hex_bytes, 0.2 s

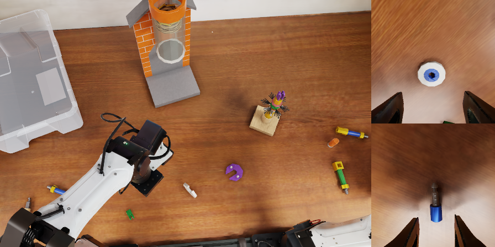R 561 866 137, -7 99 10, 86 1 52, 30. L -111 838 167, 1 100 1, 77 0 -64, 52. Camera 893, 0 93 37, 100 0 0

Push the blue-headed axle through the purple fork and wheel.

7F67FA8358107F37CDB478008008008008008007CF
